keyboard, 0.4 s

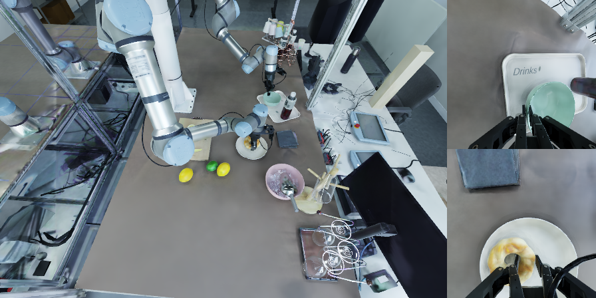R 191 981 707, 0 100 0, -7 0 -100, 41. L 351 954 1182, 8 96 -28, 26 -29 -92, 10. Camera 1001, 1 82 57, 100 -1 0

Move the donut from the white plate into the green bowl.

R> r8 x40 L> r8 w3 z21
